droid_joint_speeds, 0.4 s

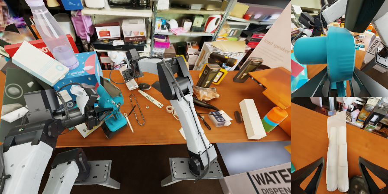R joints 29 140 114 -24 2 2, 550 59 58, 57 26 -78, 43 -90 1, 85. L joints 15 29 26 -38 62 35, 185 126 206, 57 -76 -31, -79 -61 4, 36. Camera -79 0 573, 65 -5 -76, -4 -100 3

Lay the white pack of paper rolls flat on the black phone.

[0.01, 0.25, 0.28, -0.05, 0.02, 0.02, 0.16, 0.01, 0.00, -0.08, 0.06, 0.01, 0.02, 1.00]
